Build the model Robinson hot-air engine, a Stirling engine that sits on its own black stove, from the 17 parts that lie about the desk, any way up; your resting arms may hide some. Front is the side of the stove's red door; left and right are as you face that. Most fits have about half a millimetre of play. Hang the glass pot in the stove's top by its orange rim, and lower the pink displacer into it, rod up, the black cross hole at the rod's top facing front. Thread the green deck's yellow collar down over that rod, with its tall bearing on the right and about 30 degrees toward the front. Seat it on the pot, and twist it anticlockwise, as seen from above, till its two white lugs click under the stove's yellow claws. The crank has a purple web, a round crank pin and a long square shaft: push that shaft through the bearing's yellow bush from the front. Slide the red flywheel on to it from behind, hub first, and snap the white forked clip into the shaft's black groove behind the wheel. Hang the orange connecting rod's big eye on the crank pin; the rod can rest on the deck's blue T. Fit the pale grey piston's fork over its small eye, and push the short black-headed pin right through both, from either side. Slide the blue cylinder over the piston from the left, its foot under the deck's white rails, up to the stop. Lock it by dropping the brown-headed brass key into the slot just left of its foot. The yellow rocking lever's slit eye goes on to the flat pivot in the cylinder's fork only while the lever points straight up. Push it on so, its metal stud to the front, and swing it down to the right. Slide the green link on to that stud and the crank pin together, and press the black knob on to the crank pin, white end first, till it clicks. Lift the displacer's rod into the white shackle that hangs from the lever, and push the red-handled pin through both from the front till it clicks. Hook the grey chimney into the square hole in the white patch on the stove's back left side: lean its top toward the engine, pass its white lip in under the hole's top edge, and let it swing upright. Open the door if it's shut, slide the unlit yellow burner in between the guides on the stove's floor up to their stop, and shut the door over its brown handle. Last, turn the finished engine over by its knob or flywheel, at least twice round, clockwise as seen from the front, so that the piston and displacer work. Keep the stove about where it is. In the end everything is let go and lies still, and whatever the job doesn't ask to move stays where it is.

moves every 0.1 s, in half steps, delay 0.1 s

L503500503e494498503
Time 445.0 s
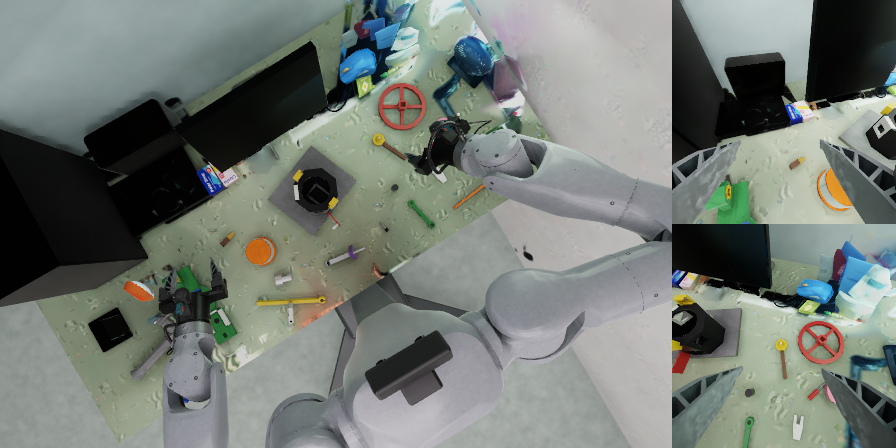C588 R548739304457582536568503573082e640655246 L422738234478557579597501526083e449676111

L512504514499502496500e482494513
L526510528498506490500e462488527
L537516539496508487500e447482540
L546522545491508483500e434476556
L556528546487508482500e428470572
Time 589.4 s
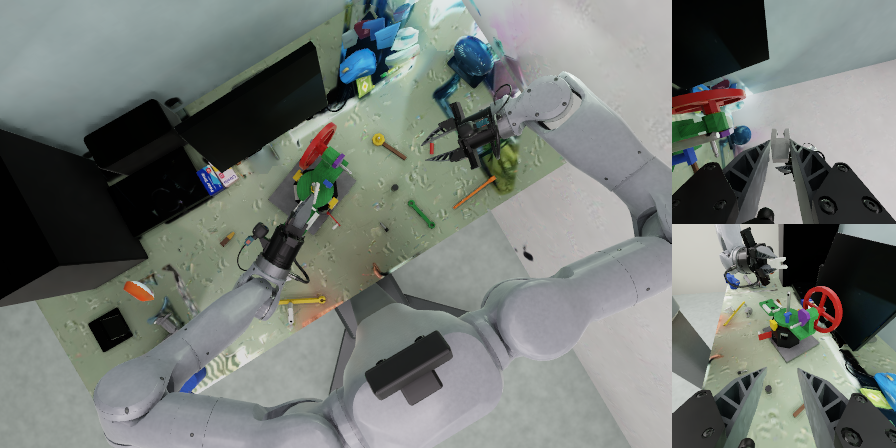C588 R550728294422557476470499595031e639665248 L490721269555484582512404473020e421672180

L425538491500522506490e500496497
L412536487496522504490e500496497
L404534484492520506490e499494496
L401528482489516506490e499494496
L402518483489512503490e499494496
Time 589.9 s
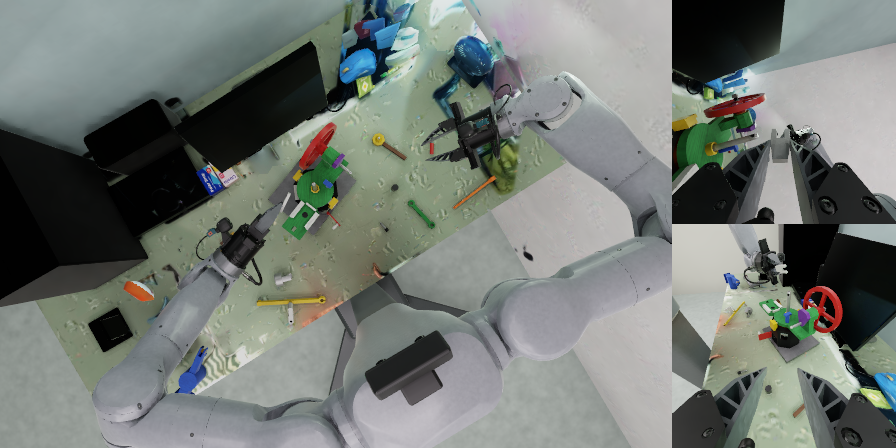C588 R550728294422557476470499595031e639665248 L470729265571489569508403476020e420671180

L412512484487508502490e500496497
L429508490490504502490e500496497
L456504494493502502490e500498497
L483504497e499500499
L496500499
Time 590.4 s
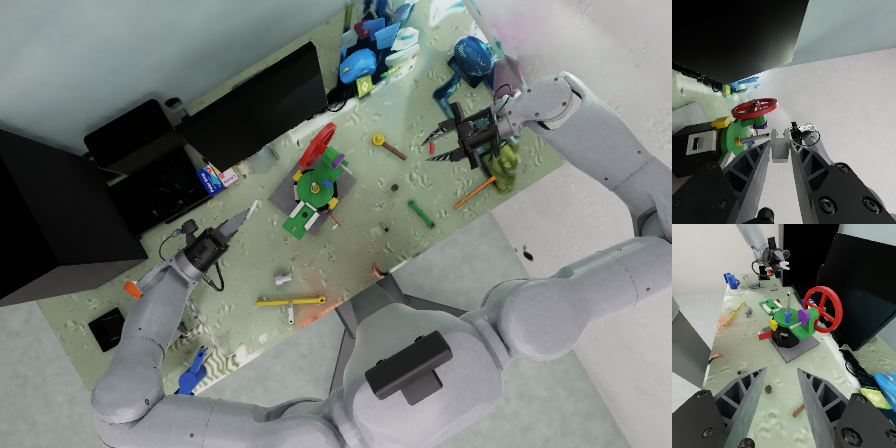C588 R550728294422557476470499595031e639665248 L456731262575494566507402483020e420671179

hold
hold
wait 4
L502506507499502499490e502506510
L508522530494506500490e508514535
L522540558487510502490e519528566
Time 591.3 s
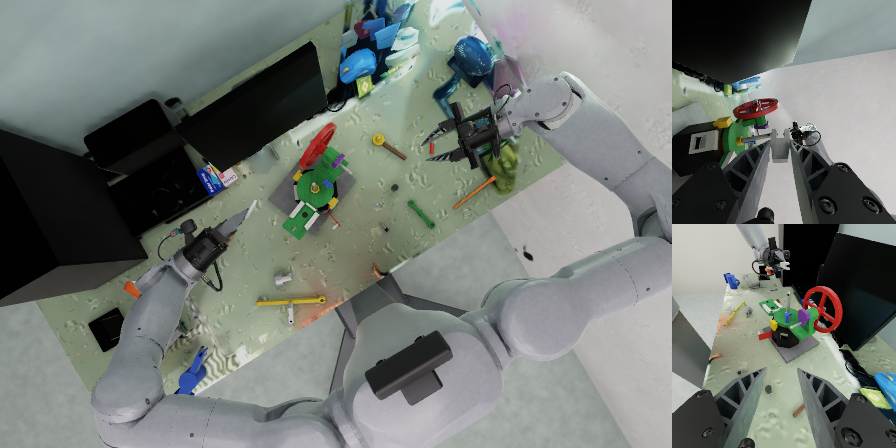C588 R550728294422557476470499595031e639665248 L455732264575495566507401485020e421671182

L541550581484514502490e531538589
L562550597486516500490e547550601
L584546603487518496490e562558602
L598538598489516495490e571562594
L600526586491514492490e572556575
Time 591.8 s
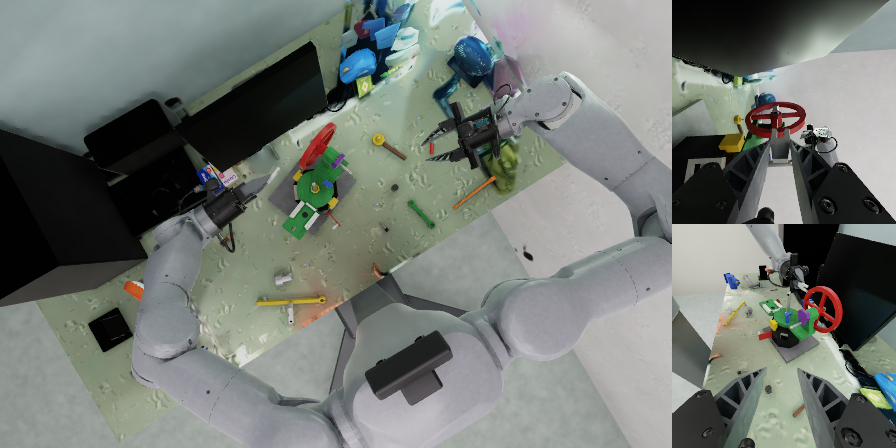C588 R550728294422557476470499595031e639665248 L471744288583503555505400498020e432682203

L587514565494510492490e565546557
L559506540498504493490e543528533
L526504514e519514512
L506502503
hold
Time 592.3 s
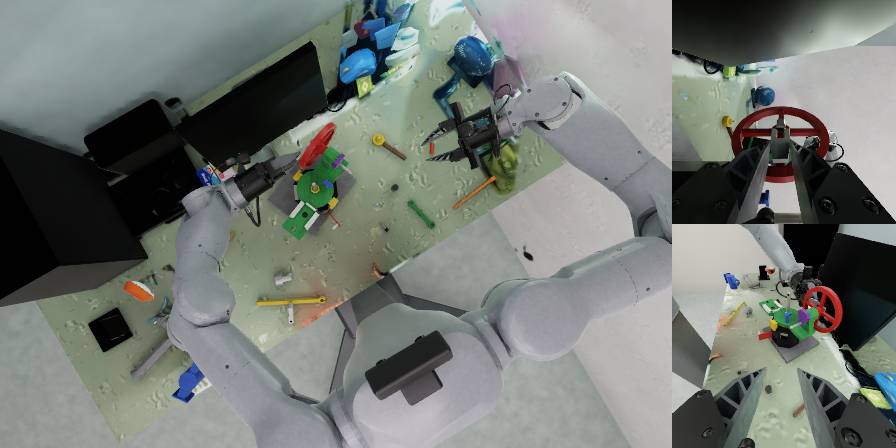C588 R550728294422557476470499595031e639665248 L483746297586501551500400501020e442689213

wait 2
L507500501
L513500501
L511498503
L507496501
L507496501
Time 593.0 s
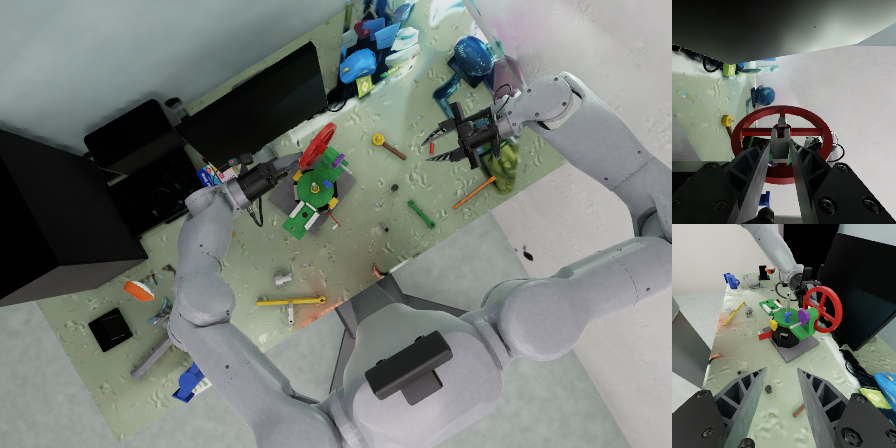C588 R550728294422557476470499595031e639665248 L485746297586500551500400501020e442690213

L507498504
L504498507
L506498508e499506496
L507500510e499506496
L502500507
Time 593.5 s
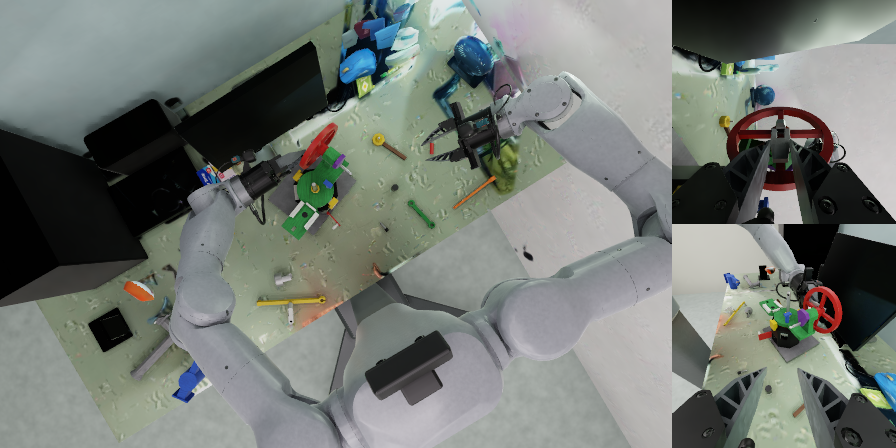C588 R550728294422557476470499595031e639665248 L486745298586500551500400501020e442690213

hold
hold
hold
L504500504500498500490
L506500508
L506498506
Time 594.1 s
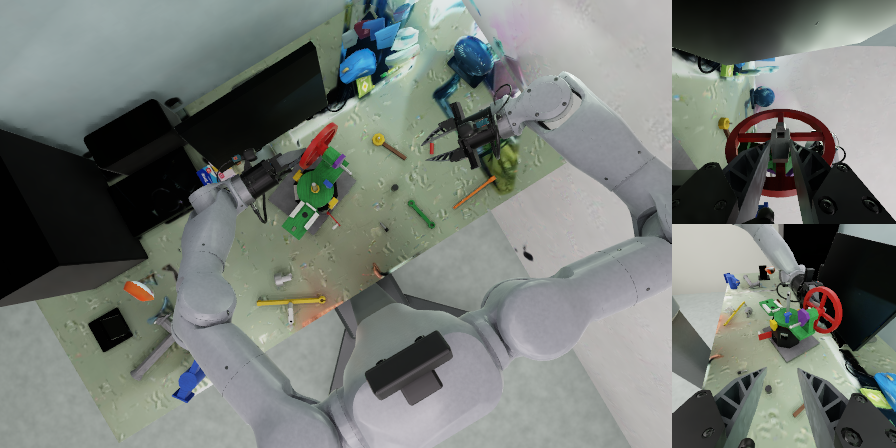C588 R550728294422557476470499595031e639665248 L487746299586500552500400501020e442691213

L504498507
L507498510
L506498508
L506500508
L507500510
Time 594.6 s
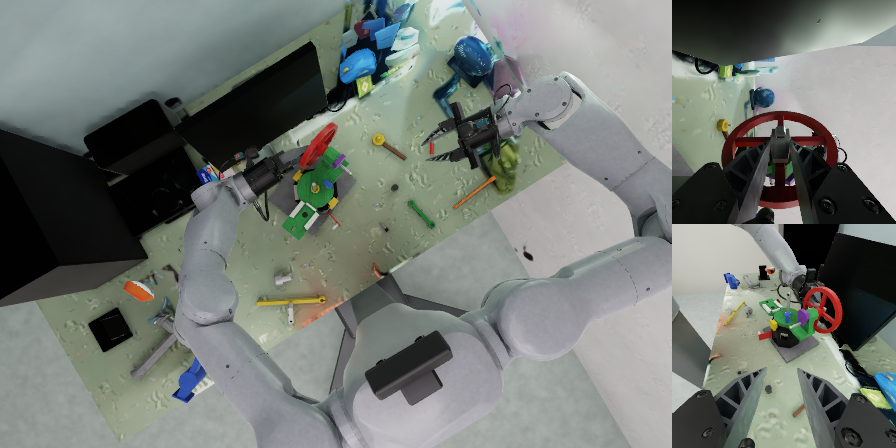C588 R550728294422557476470499595031e639665248 L488746301586500552500400501020e443691214

L506498508
L501498504
L501498504
L501498504
L501498504
L501498504
L501498504
L501498504
L501498504
L501498504
L501498504
L501498504
L501498504
L501498504
L501498504501500501514
L501498504501500501508
L501498504500500500505
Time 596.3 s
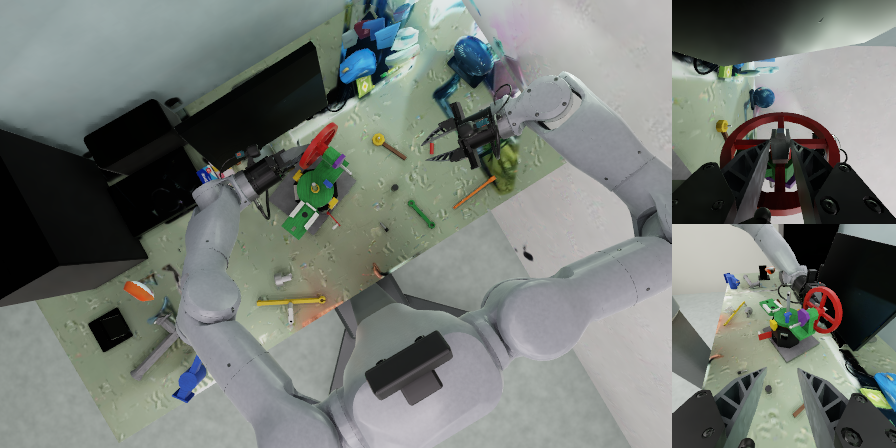C588 R550728294422557476470499595031e639665248 L489746301586500552500400501028e444691214

hold
hold
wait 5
L483500489e491498492
L450500468e477494481
L436502463e473494476
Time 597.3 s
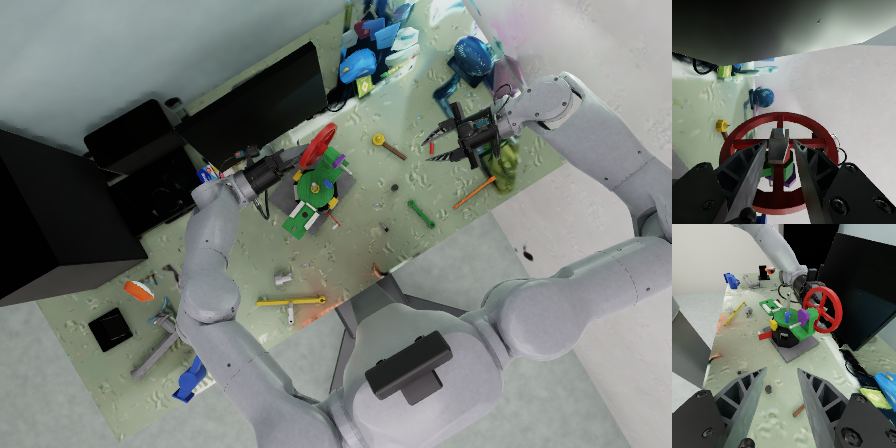C588 R550728294422557476470499595031e639665248 L487745300586500551499400501027e444691214

L462504479e484496485
L489502495
hold
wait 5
L497500497501498501500e496498496
L490504487501500504500e489496489
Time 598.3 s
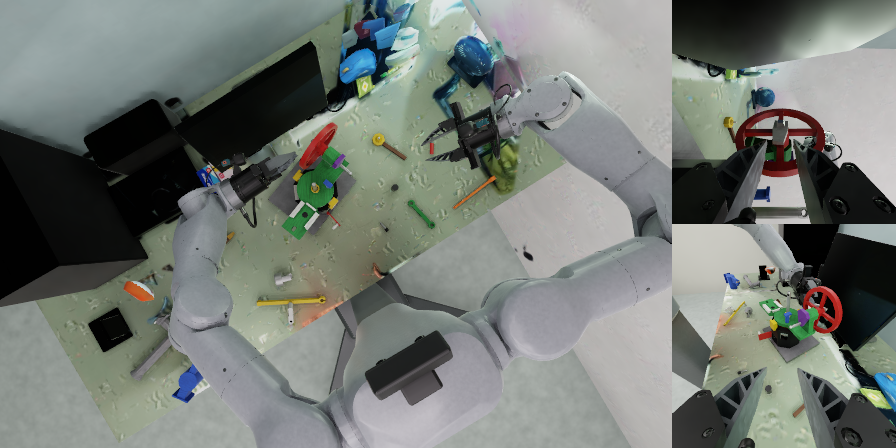C588 R550728294422557476470499595031e639665248 L480746296586501552500400501027e440691211

L481508473503502508500e478492479
L471510461504502513500e470488468
L465510447507502515500e461484457
L459506438510504518500e457480447
L457502430513506521500e455476437
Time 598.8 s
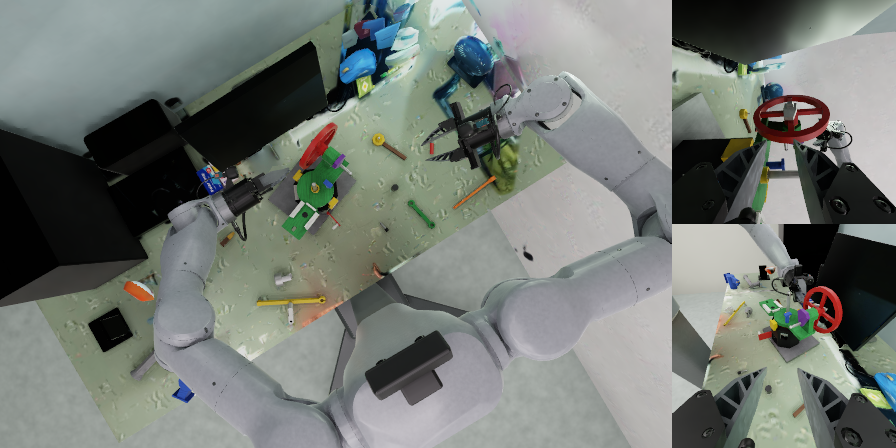C588 R550728294422557476470499595031e639665248 L474750284587510548513401496027e432687201

L455496426519506524500e454472427
L456488421522506527500e456468416
L456480421524508529500e459466407
L456472421530510532500e466464400
L458466426534510536500e474464397
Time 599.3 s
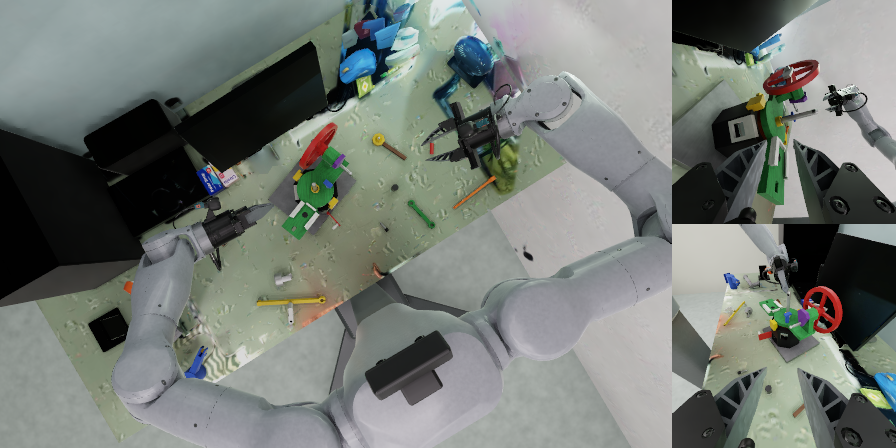C588 R550728294422557476470499595031e639665248 L465749265587522544535409477027e423681183

L459462430536510538500e484462393
L459458436540510539500e493464393
L461456440540510542500e501464392
L464456445539510543500e510466395
L467454451539510543500e518468401
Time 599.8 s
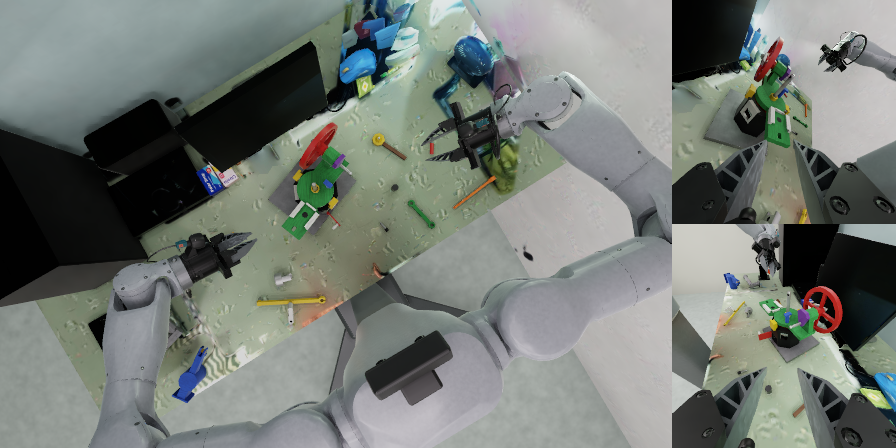C588 R550728294422557476470499595031e639665248 L455741247580540545560441445027e421672157

L468456455536510543500e524472409
L471458461533508541500e527474418
L474462466530508538500e529478427
L480468472523508534500e527484440
L484472479517506528500e525488454
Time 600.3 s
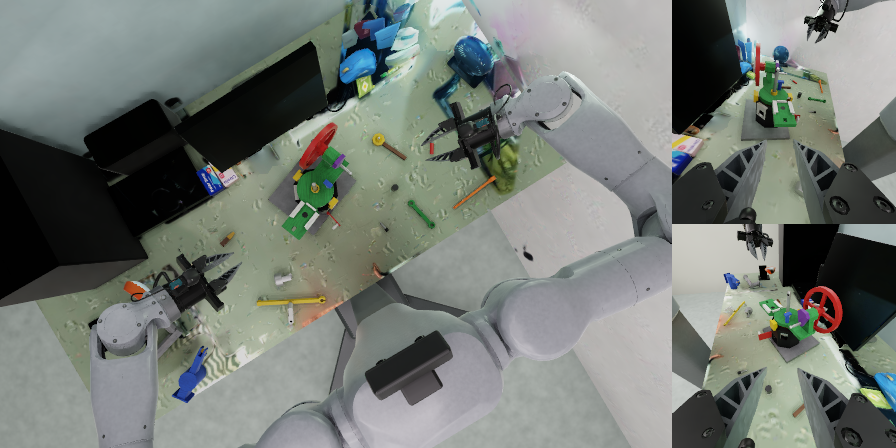C588 R550728294422557476470499595031e639665248 L447731235566555552567488427027e427665136

L488478486514504520500e519492466
L494486492509502511500e511494480
L497494497504502504500e504498493
hold
hold
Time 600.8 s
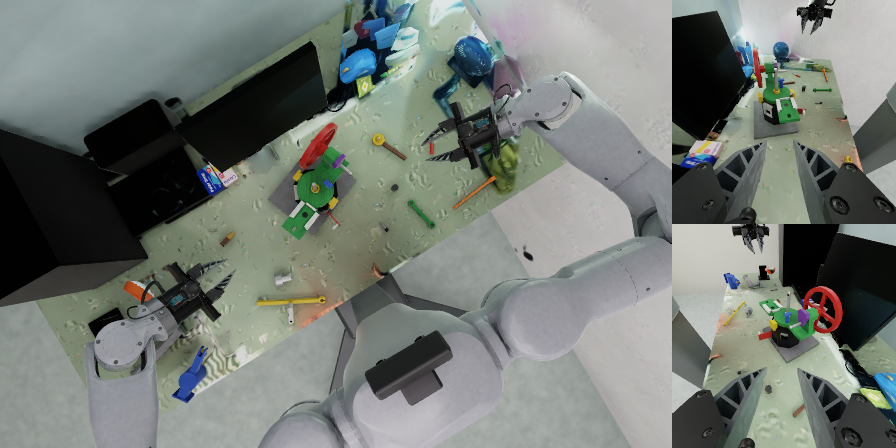C588 R550728294422557476470499595031e639665248 L446728233561557554566500425027e430664130

hold
hold
R504508499500498497500e499500501
R514530491500498489500e500498500
R529560484502498477500e501496499
R543586475505498469500e503494494
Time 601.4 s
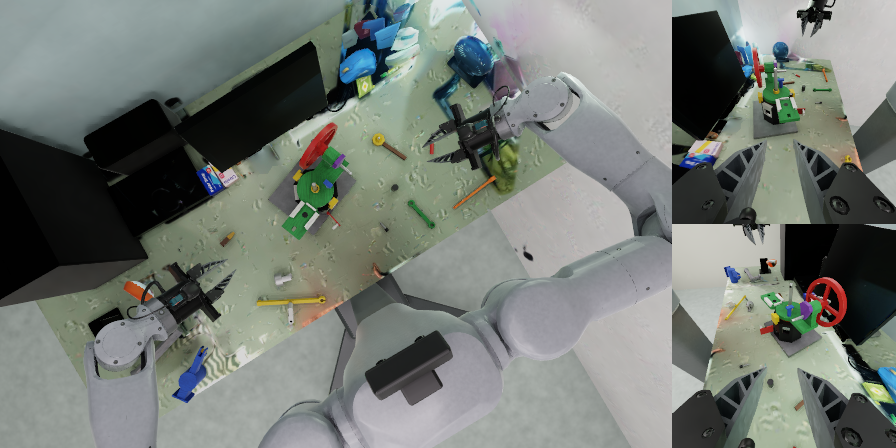C588 R552732293426562476469500595031e639664248 L446728233561557554566500425027e430664130

R560602469506496462500e503494494
R576610462508492457500e503492494
R587610462512490453500e501490496
R596606462515488453500e501488496
R600594463516484454500e501488496
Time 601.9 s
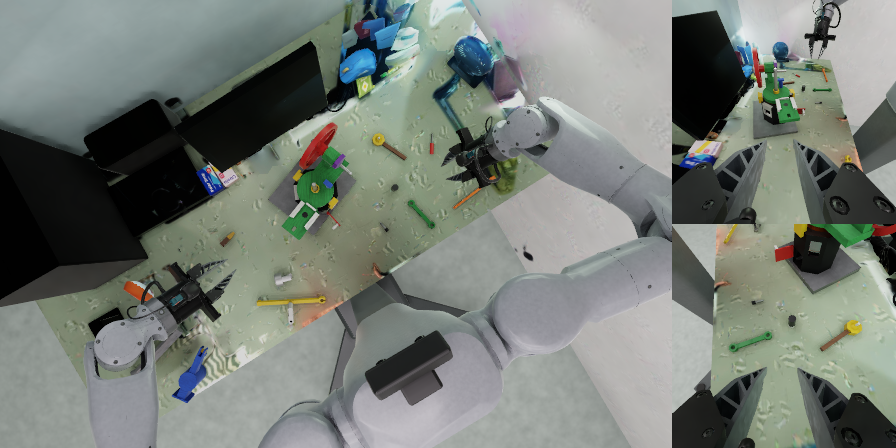C588 R573762286460590482463502593031e640662247 L446728233562557554566500425027e430664130

R599580467516480457500e500486497
R589564475518478462500e500486500
R580552480518478467500e500486500
R565538482517478474500e499488499
R552526486514480480500e499488499
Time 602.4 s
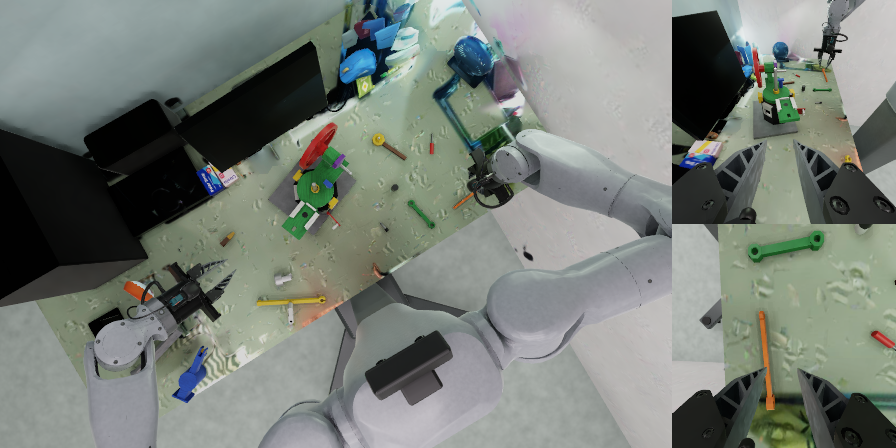C588 R596777283495600497446500584031e640660247 L446728233562557554566500425027e430664130

R535516490510484487500e500492500
R521510493506492491500e500494500
R507504493e500498500
hold
hold
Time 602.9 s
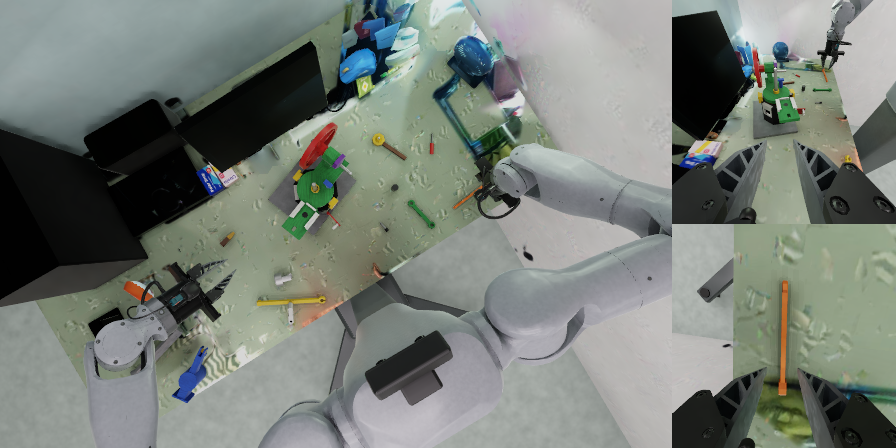C588 R601780282502600501440500580031e639659247 L446728233562557554566500425027e430664130

hold
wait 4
R500514503e497510506
R500544503e492528517
R500550503501500499500e490532521
R499528501e495518511
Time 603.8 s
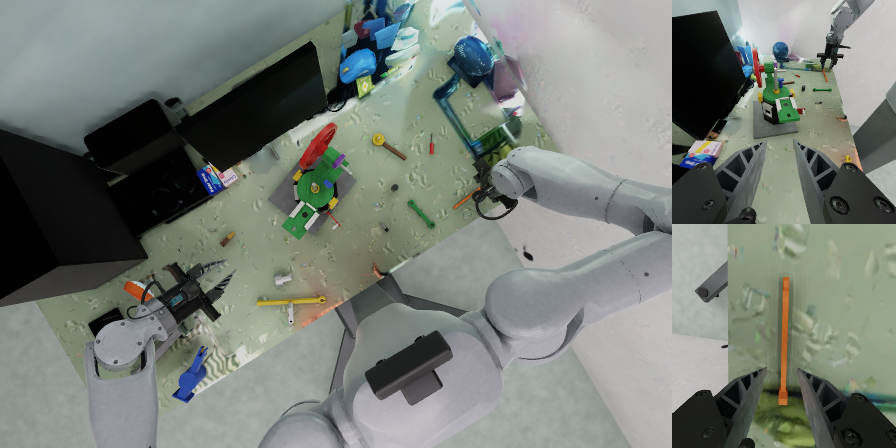C588 R601785282502600502440500580031e639661249 L446728233562557554566500425027e430664130

R497508503
R500500503
R500500503
hold
hold
R501500501500500500469
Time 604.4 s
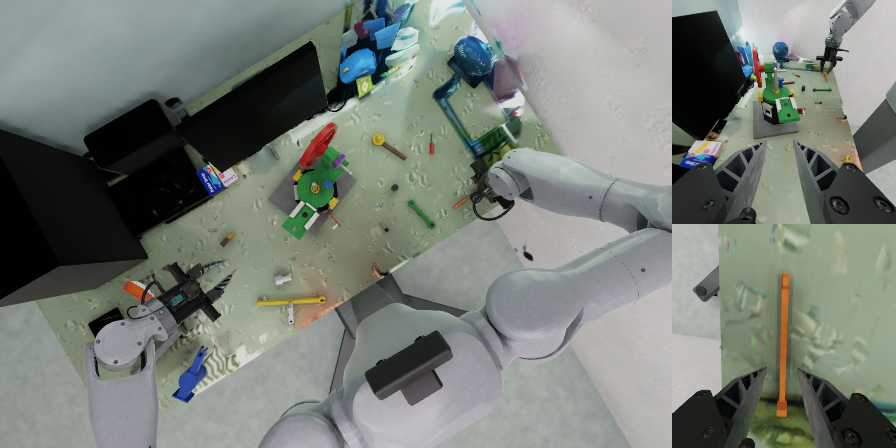C588 R601787282502600502440500580031e638663250 L446728233562557554566500425027e430664130

R501500501500500500469
R501500501500500500483
hold
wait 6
R499464501e508480483
R499398501e520446447
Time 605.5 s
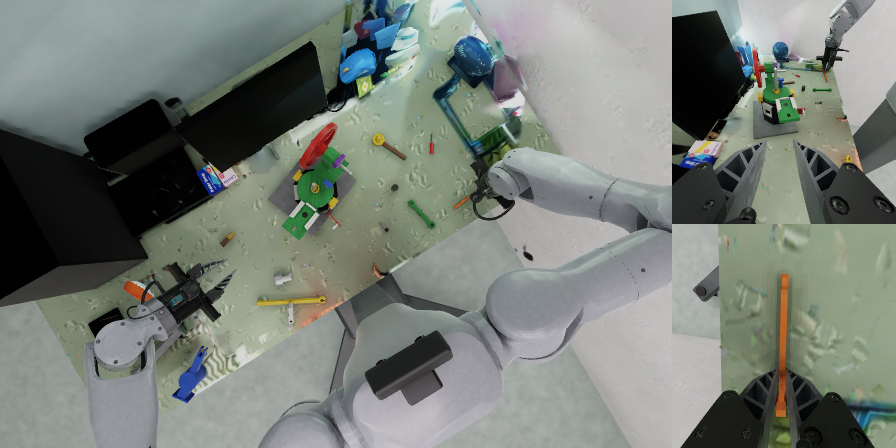C588 R601784282503600502440500580005e639661248 L446728233562557554566500425027e430664130

R500380497e522436437
R503432503e512462462
R503480500
R499498496
R499500496
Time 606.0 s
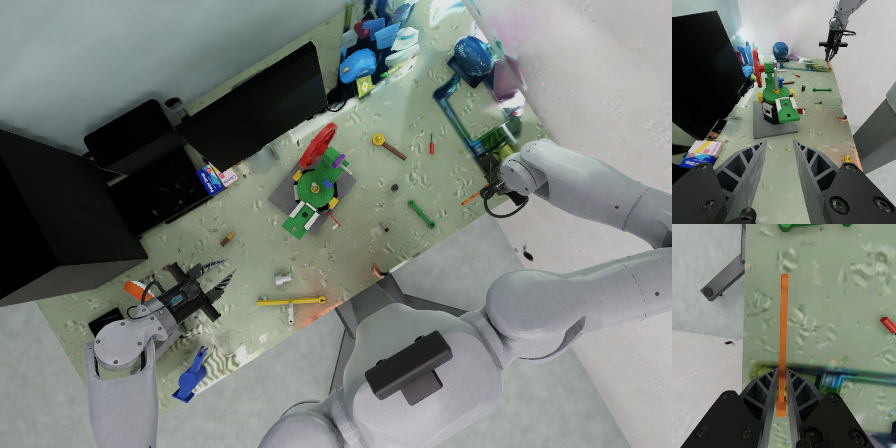C588 R601770282503600502440500580005e641654241 L446728233562557554566500425027e430664130

R497500497
R497500497
R497500497
R497500497
R497500497
R497500497
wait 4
R490502502e499504504
R463506506499500504496e496518516
R425510514497500511496e489536534
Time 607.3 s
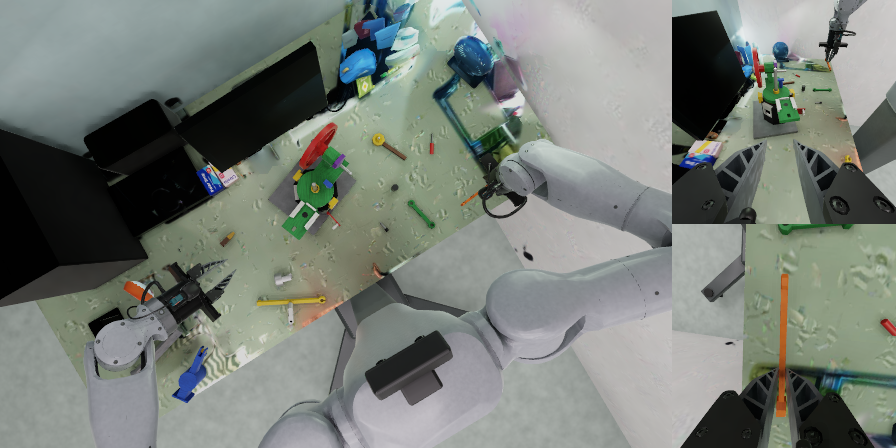C588 R598770282501600501440500580005e640657244 L446728233562557554566500425027e430664130

R390512521497498514496e480552553
R359508525496494516496e466564570
R331498522492492517496e448566586
R315486518493488516496e431562594
R308470511495484514496e412548599
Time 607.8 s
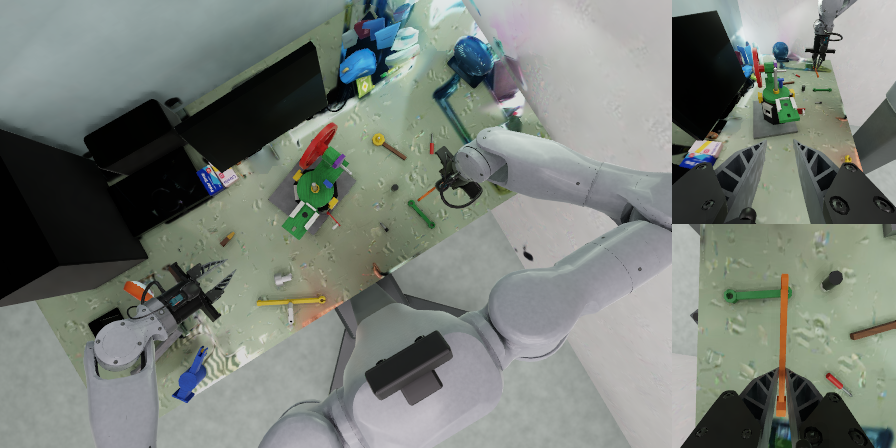C588 R563771286489599495438497578005e630668260 L446728233562557554566500425027e430664130

R309454499495482511496e397532598
R317442493497480509496e385516589
R336436480499478504496e382502578
R357436472500480500496e382488564
R381440468501482499496e390478550
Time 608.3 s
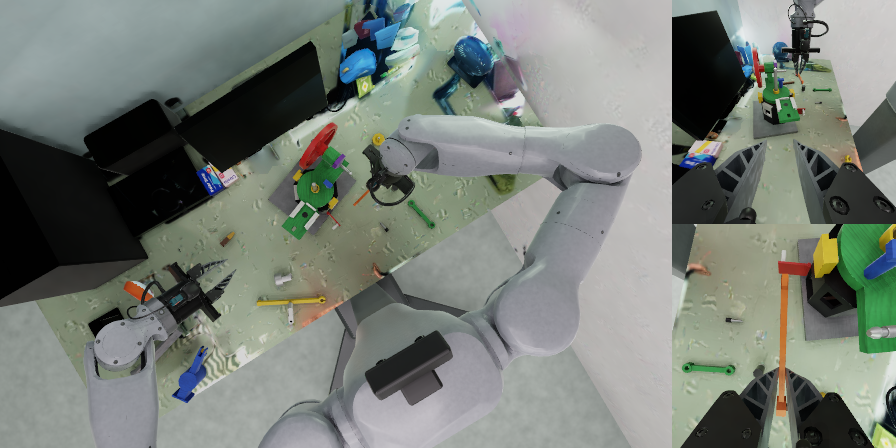C588 R522757281487598488427499569005e606673279 L446728233562557554566500425027e430664130

R408448472503484497496e407474535
R436460477504488496496e428476522
R462476488503492497496e455484512
R484490496e482492505
R497500503
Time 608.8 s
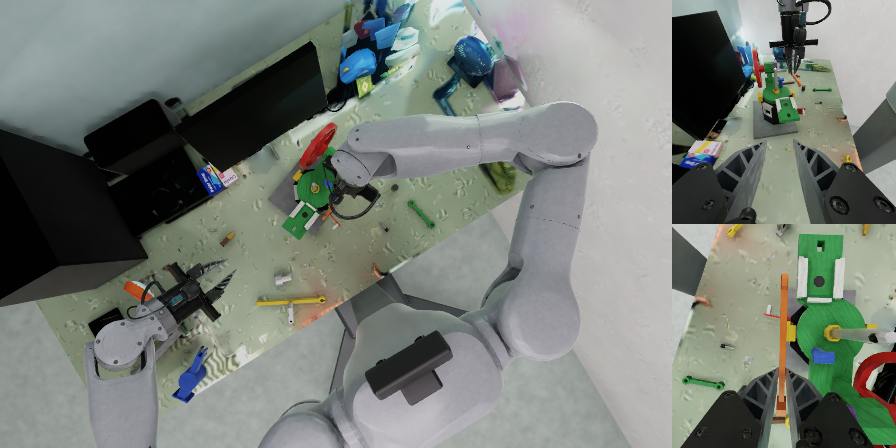C588 R507749276490599488421500562005e590669286 L446728233562557554566500425027e430664130

hold
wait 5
R496500501
R492500503
R490498504
R493498504
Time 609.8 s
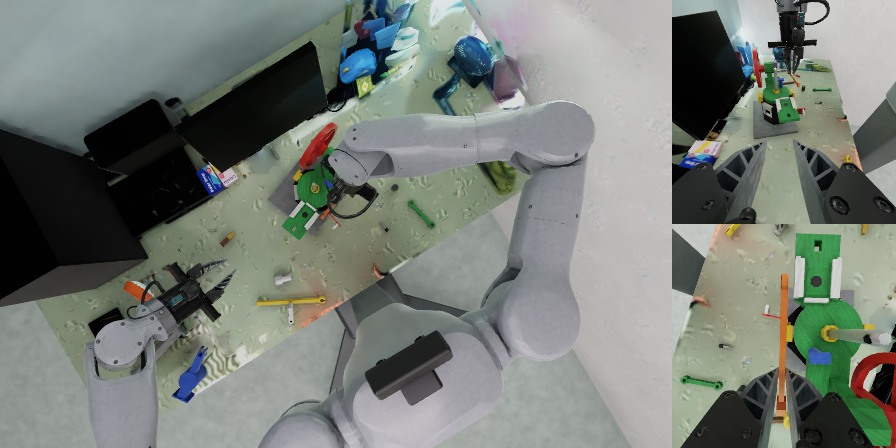C588 R507749277490599488421500562005e589669286 L446728233562557554566500425027e430664130

R493498504
R493498504
R493498504
R493498504
R492498506
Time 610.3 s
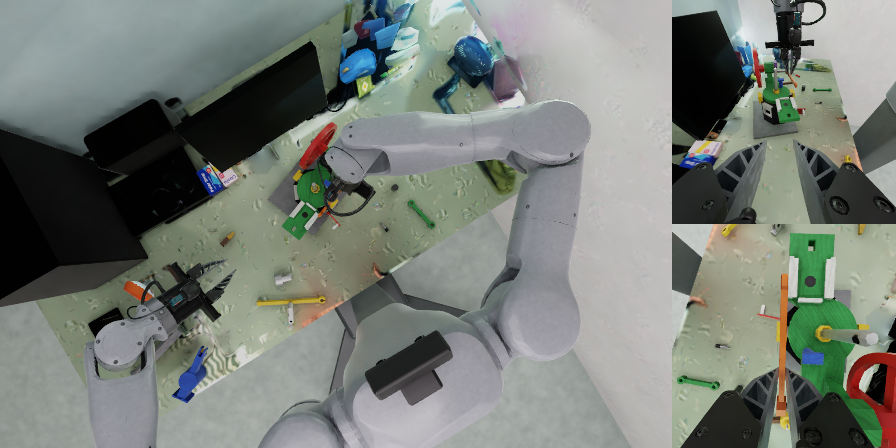C588 R505749278490599488421500562005e587669286 L446728233562557554566500425027e430664130

R492498506
R490498507
R493498507
R497500503
hold
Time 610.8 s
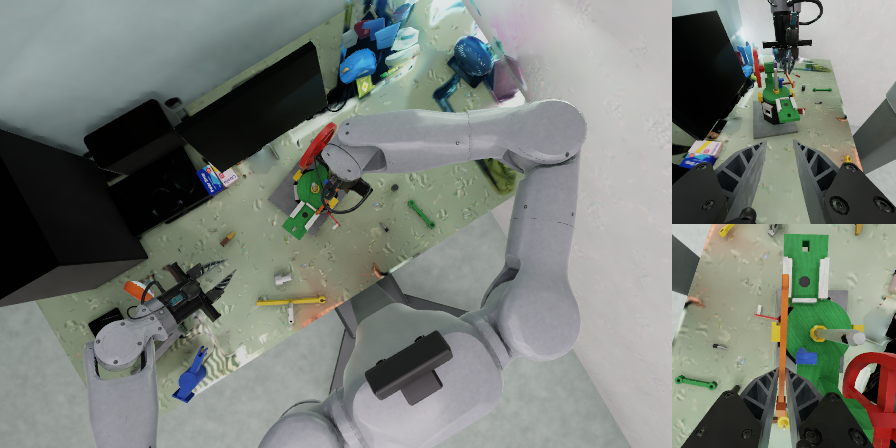C588 R504749278490599488421500562005e586669287 L446728233562557554566500425027e430664130

hold
R494500506
R490500507
R490498507
R493498504
R493500504
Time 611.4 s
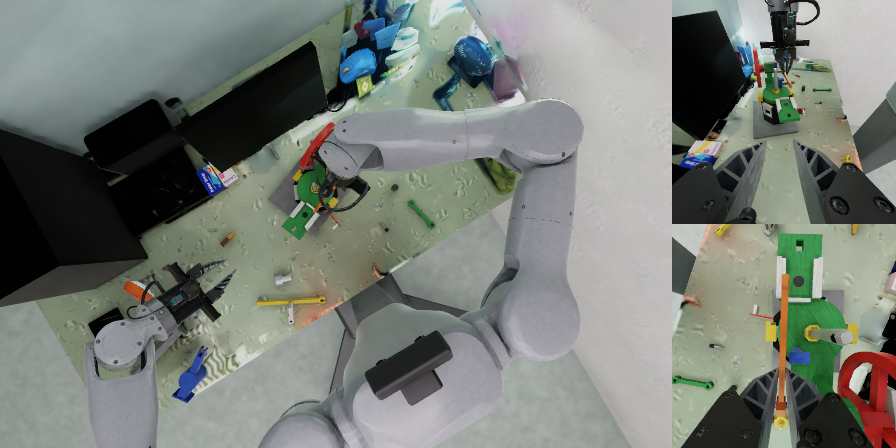C588 R502749280490599488422500562005e584669287 L446728233562557554566500425027e430664130

R493500504
R493498504
R494498506
R494500506
R493500504
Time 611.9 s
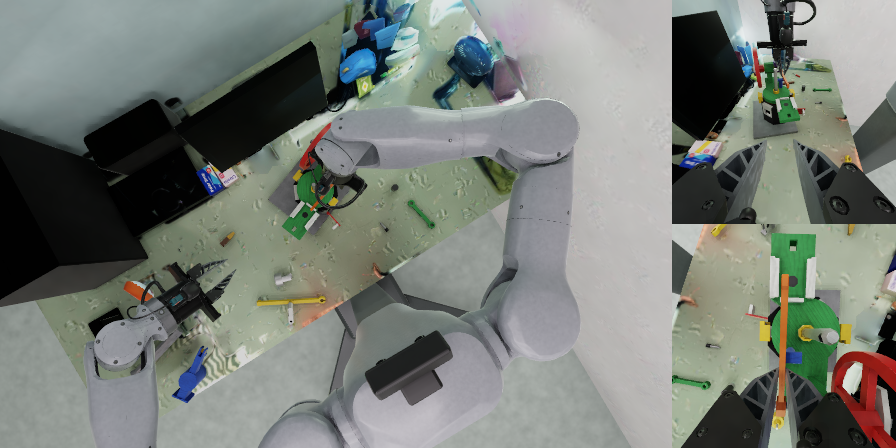C588 R501749281490599488421500562005e583669287 L446728233562557554566500425027e430664130

R493500504
R493500504
R493500504
R496500504
R497500503
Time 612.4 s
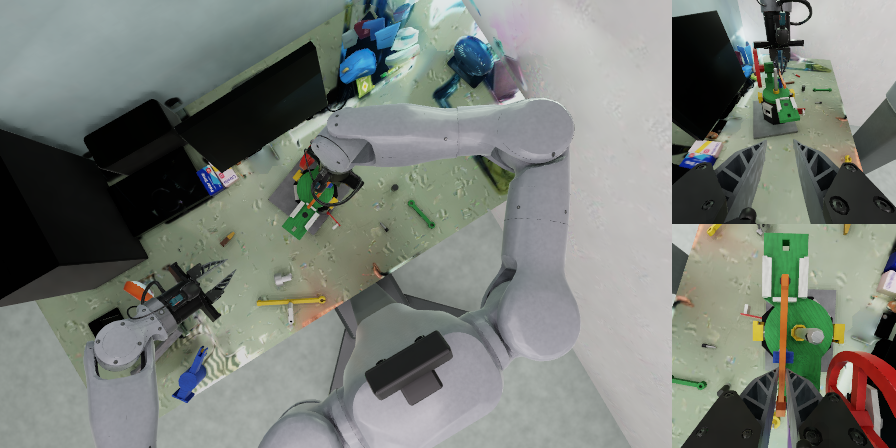C588 R499749282490599488421500562005e581669287 L446728233562557554566500425027e430664130

R500502500506500494496e484486502
R500504500513500490496e475482503
R499502499510498493496
hold
hold
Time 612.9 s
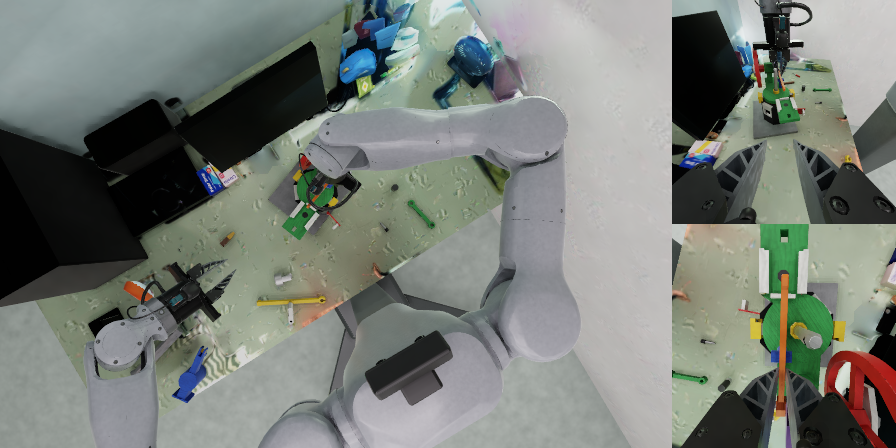C588 R499750283495600493422500562005e577667288 L446728233562557554566500425027e430664130

hold
hold
R499500499500500500514
R499500499500500500510
R501502499500500500506
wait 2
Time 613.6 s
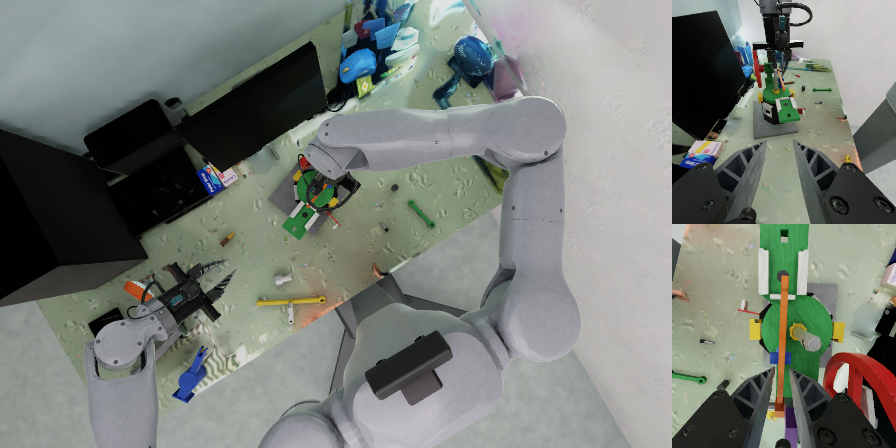C588 R499750283495600494421500562014e578666288 L446728233562557554566500425027e430664130

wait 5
R501480501e504490501
R503440503e511472500
R502426507e513466498
R496454507e508478500
R499486504
hold
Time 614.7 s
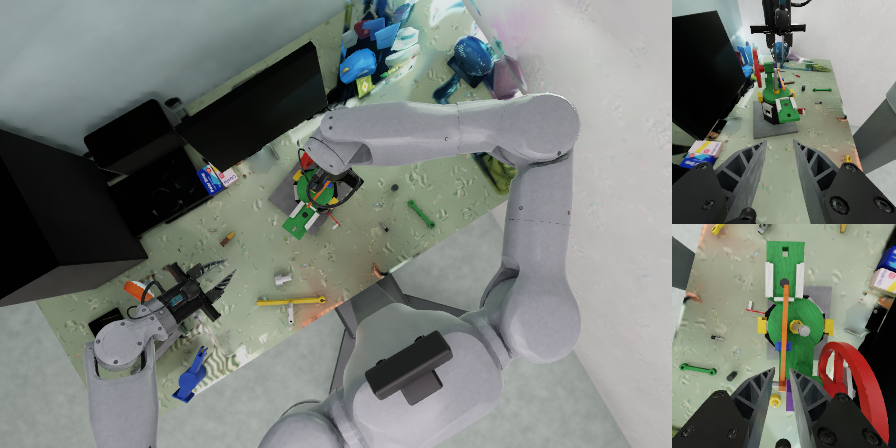C588 R500740283495600494421500562014e580663287 L446728233562557554566500425027e430664130

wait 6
R503502497496500501500e507506498
R511508489483504506500e527520498
R524518478470508513500e554536494
R538524478461514518500e580550486
R553522479454520525500e601558473
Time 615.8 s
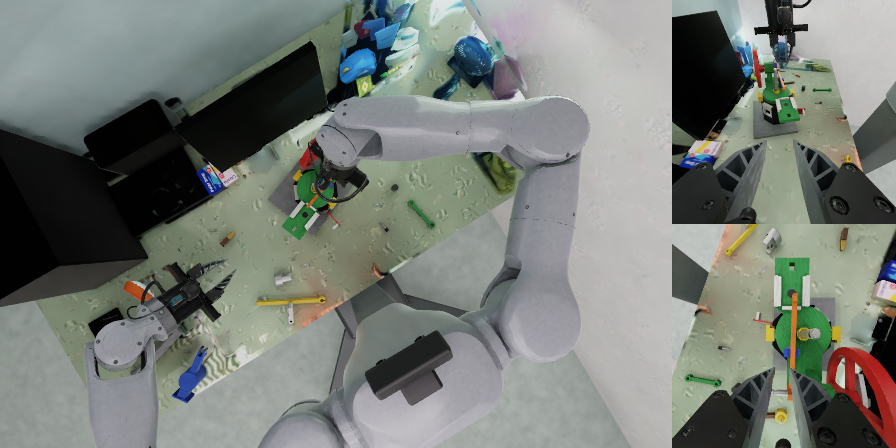C588 R502741280487597479423504563014e587666286 L446728233562557554566500425027e430664130

R565516488452526529500e618554459
R581510500454534533500e629542441
R592500514461538535500e632524427
R607492531469542532500e626502416
R615482542481544529500e615478411
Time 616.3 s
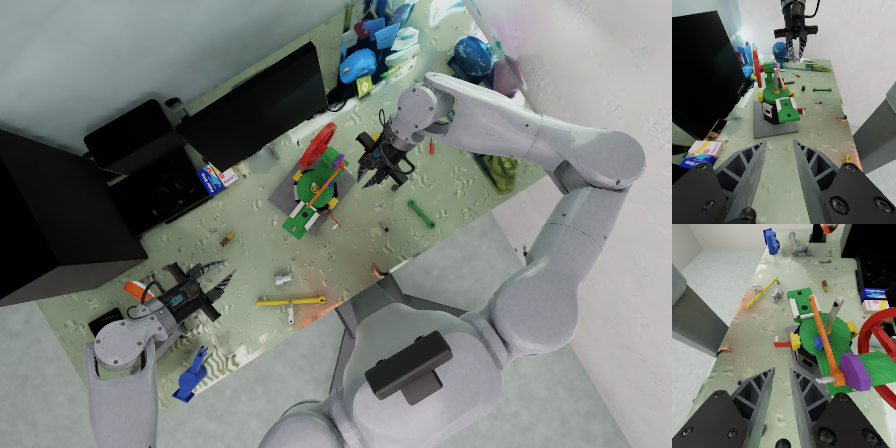C588 R521740280447570452440509580014e617674272 L446728233562557554566500425027e430664130

R620476549489542523500e598456411
R615470548497538517500e577440418
R603466547503534511500e557434430
R585462538507526507500e539438443
R563468530509518506500e522446460
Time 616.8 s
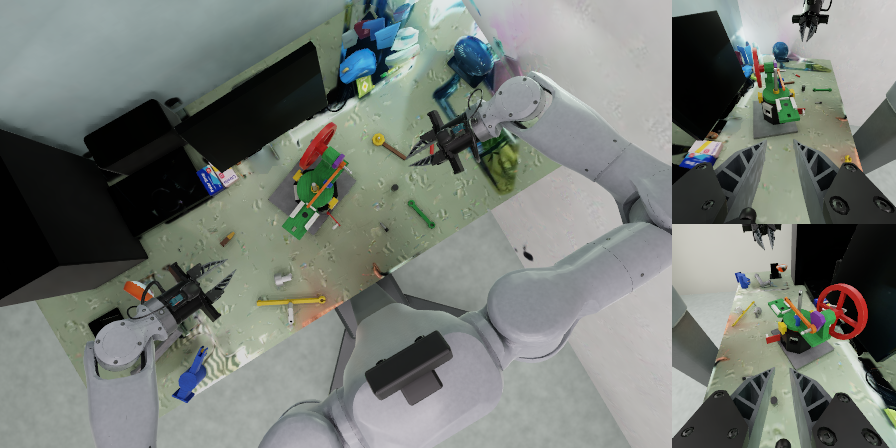C588 R545729292423557471466501594014e635664255 L446728233562557554566500425027e430664130

R540486514503510500500e510464479
R520504500e503484494
R504504499
hold
hold
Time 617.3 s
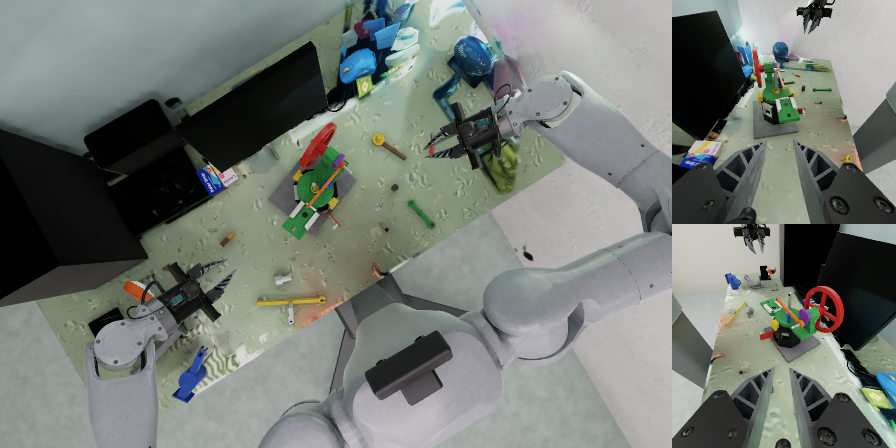C588 R550728293422557475470500595014e638658250 L446728233562557554566500425027e429664130

hold
L504514499497502503500e497502503
L514552497493506510500e492506514
L528596491488514519500e482510530
L544628478485524524500e475512546
L552642467485534530500e474514556
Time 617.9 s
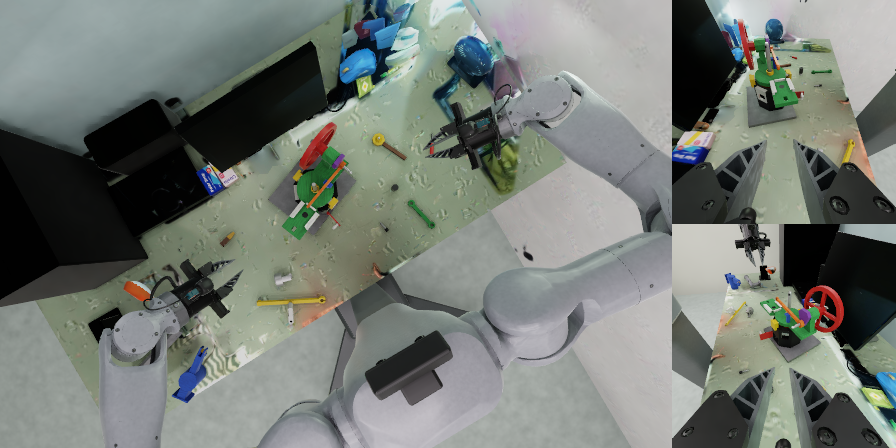C588 R550728293422557475470500595014e638658250 L449746231557569544559503419027e427666136

L554640455486540531500e475512560
L550622454492542528500e478508560
L542600454496540524500e481506554
L533572460499532518500e486502543
L522540474499520510500e493500527
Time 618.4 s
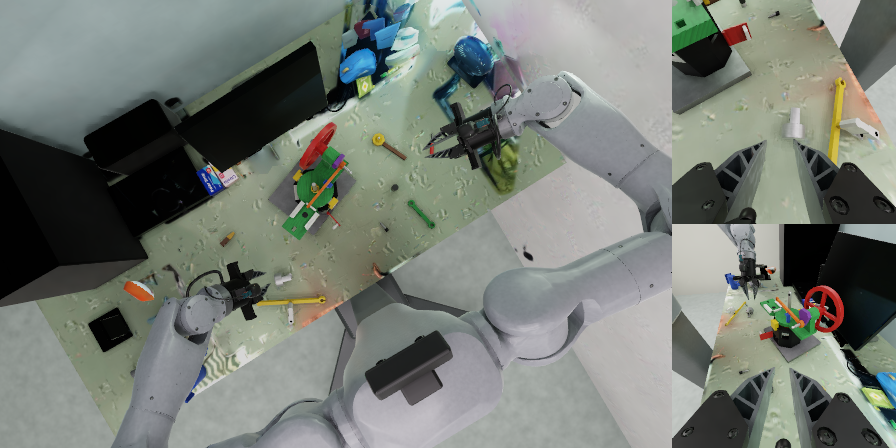C588 R550728293422557475470500595014e638658250 L459776220547585522527509404027e422668148

L511514489499510504500e497500511
L504502499
hold
hold
hold
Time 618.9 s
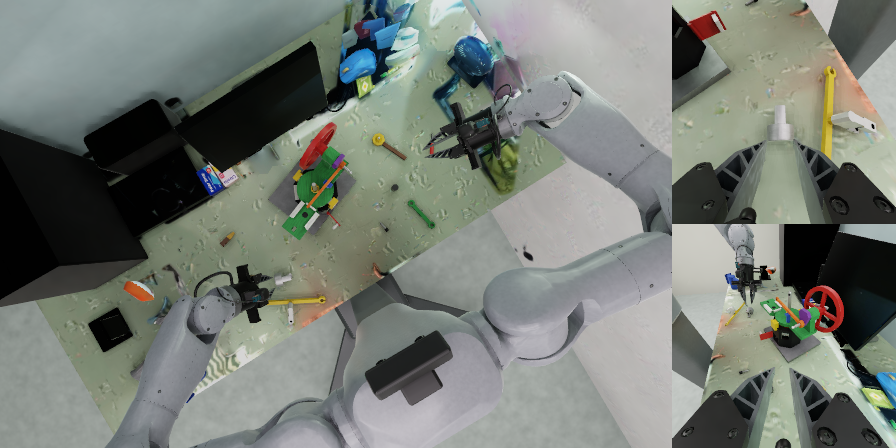C588 R550728293422557475470500595014e638658250 L460777219547586519523509403027e421668150

L500500500500500500525
L500500500500500500525
L500500500500500500514
hold
hold
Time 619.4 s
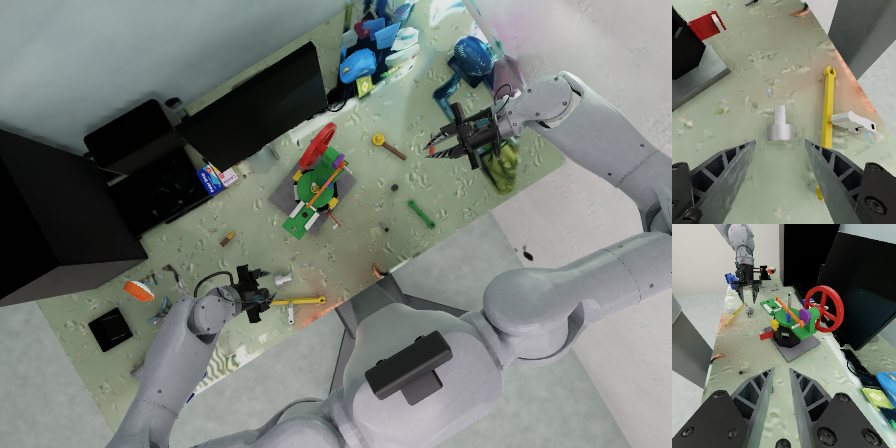C588 R550728293422557475470500595014e638658250 L460777219547586519523509403051e421669152

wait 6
L511520505501498499500e496506521
L531558516e490520560
L538570509497498500500e491528569
L525542497e496518538
L508512494
